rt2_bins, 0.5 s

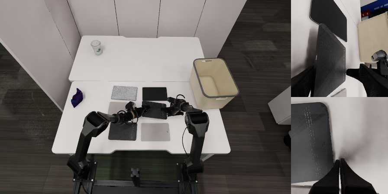R 388 -226 17, 12 16 -98, -13 -98 -17, 0. L 401 -51 70, 57 -69 -45, 2 -53 85, 76. Camera -152 -34 1096, 54 -1 -84, 1 -100 2

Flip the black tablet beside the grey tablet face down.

0 127 128 128 128 128 128 255 129 136 120 148 128 124 10
